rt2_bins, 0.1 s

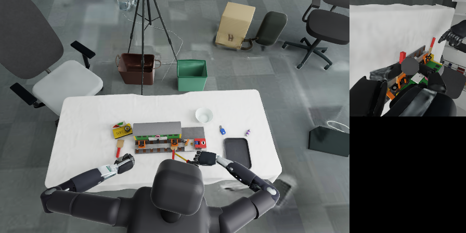R 268 -95 123, 7 81 -59, -13 59 80, 19, tips 17 20 127, 21 70 146, 6 39 86, -11 34 83, -29 33 81. L 289 258 76, 82 -1 -57, -1 -100 0, 28, tips -35 9 128, -33 69 144, -11 34 85, 6 36 82, 22 39 80. Camera -10 -12 1197, 46 2 -89, 7 -100 2

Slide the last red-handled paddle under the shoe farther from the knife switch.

0 128 128 128 128 128 128 255 128 128 128 128 128 128 128 128 128 128 128 128 128 128 128 132 140 125 129 129 129 160 128 128 128 128 128 128 128 128 128 128 128 128 128 128 128
